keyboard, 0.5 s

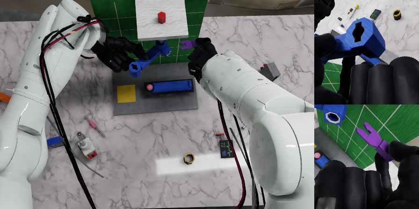R 121 832 433, -17 6 98, 9 -99 8, 10, tips -8 -149 191, 1 -155 182, -30 -137 94, -13 -136 82, 2 -128 80. L -31 837 385, 97 -1 -26, 1 100 -2, 19, tips -29 152 184, -20 169 179, -29 139 85, -18 136 76, 1 130 70. Camera 1124, 0 96 29, 100 0 0

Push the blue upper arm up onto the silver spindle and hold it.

R> a10 r17 w9 i3 q3 l2 x10 L> s1 x19
